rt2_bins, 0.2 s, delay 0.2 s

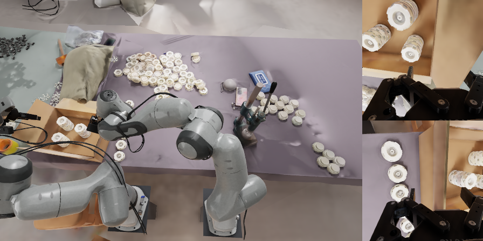R 338 418 189, -6 38 -92, 13 92 37, 87. L 388 826 206, 32 -17 -93, 10 98 -14, 87. Camera -89 -35 1171, 46 2 -89, 4 -100 0

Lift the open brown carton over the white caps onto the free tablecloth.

0 128 128 127 128 128 128 128 128 128 127 128 128 128 127
